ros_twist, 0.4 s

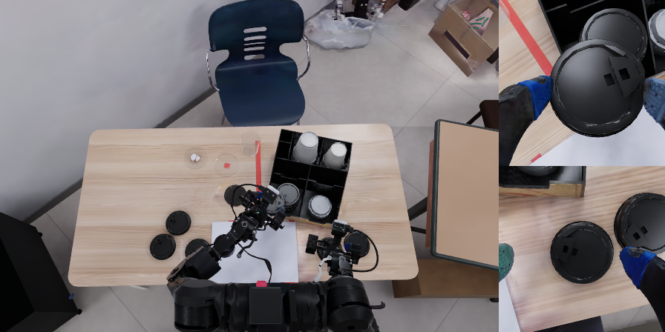R 206 -225 82, 48 -11 -87, -22 -98 0, 94. L 328 -30 144, 59 -44 -68, -60 -80 -1, 75. Camera -20 46 1293, 38 0 -92, -1 -100 0

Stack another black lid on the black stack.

right_twist: {linear: {x: 0.000, y: 0.000, z: 0.000}, angular: {x: 0.00, y: 0.00, z: 0.00}}
right_gripper: {position: 0.094}
left_twist: {linear: {x: 0.030, y: -0.023, z: 0.008}, angular: {x: 0.00, y: 0.00, z: -0.04}}
left_gripper: {position: 0.062}
